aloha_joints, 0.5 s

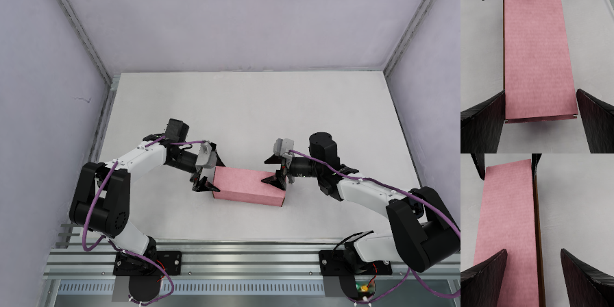R joints 26 77 30 21 -49 -24, 249 -54 113, 20 93 -30, 98 -19 6, 59. L joints -17 92 52 -37 65 79, 236 86 97, -17 -90 -39, -97 22 -6, 75. Camera -167 21 946, 50 4 -87, 0 -100 -4
[-0.303, 1.599, 0.913, -0.643, 1.140, 1.375, 0.88, 0.446, 1.347, 0.517, 0.369, -0.863, -0.423, 0.69]

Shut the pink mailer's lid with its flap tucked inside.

[-0.303, 1.601, 0.915, -0.646, 1.140, 1.378, 0.86, 0.455, 1.356, 0.498, 0.396, -0.816, -0.417, 0.68]
